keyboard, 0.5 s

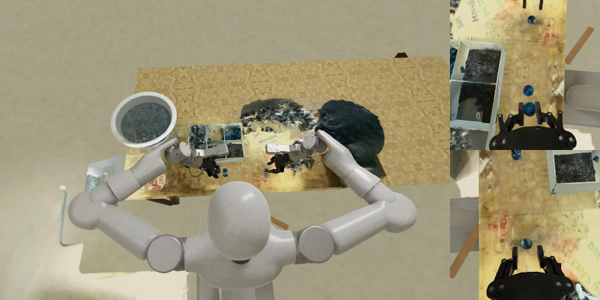R 205 1109 489, -57 82 -2, -5 -1 100, 32. L -43 1071 462, 55 82 12, 21 0 -98, 19. Camera 1158, -1 89 46, 100 1 0

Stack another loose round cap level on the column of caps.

R> d4 f1 L> d2 e1 x12
